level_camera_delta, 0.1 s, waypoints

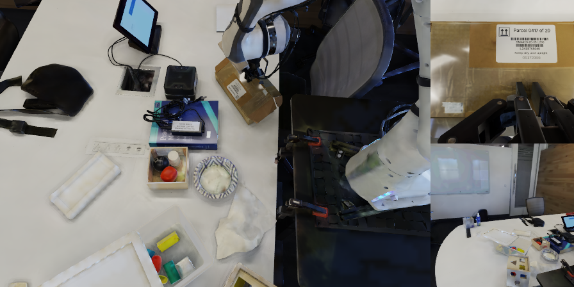R 124 809 692, 0 100 0, -48 0 88, 13. Camera 914, 0 89 46, 100 0 0

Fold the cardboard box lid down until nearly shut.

R510539507500499500501
